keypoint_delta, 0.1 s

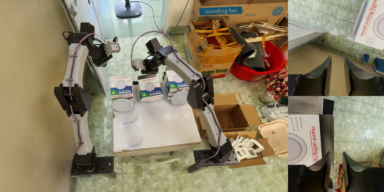R 7 781 627, -52 83 20, -19 -35 92, 22. L -233 681 612, 37 85 36, 35 23 -91, 23. Camera 896, -2 86 51, 100 2 0

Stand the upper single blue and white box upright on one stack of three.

R499491496500500502502504494 L503515534504492522495483526
